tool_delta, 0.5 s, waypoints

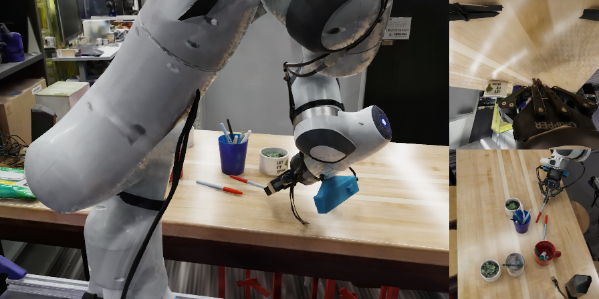R 111 499 946, -52 68 52, -70 1 -72, 7. Camera 529, 0 38 92, 100 0 0

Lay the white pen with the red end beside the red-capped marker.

R505497509501500502493
